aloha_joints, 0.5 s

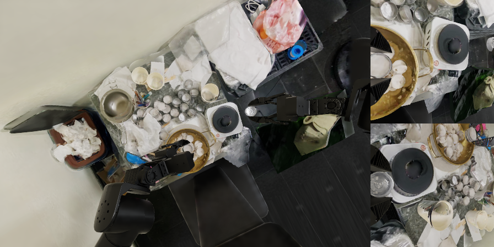R joints -16 -79 72 -105 -34 -4 15, 267 -260 126, 28 60 -75, 91 -42 0, 37. L joints -8 40 -54 -115 -15 35 -51, 243 15 113, -6 -57 -82, -99 12 -1, 38. Camera 331 -23 762, 1 1 -100, -44 -90 -1
[-0.146, 0.694, -0.934, -2.012, -0.262, 0.604, -0.891, 0.40, -0.287, -1.382, 1.265, -1.840, -0.585, -0.075, 0.255, 0.39]

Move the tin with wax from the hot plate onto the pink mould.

[0.149, 1.072, -0.658, -2.030, -0.036, 0.285, -0.734, 0.29, -0.293, -1.236, 1.283, -1.870, -0.538, 0.059, 0.169, 0.28]
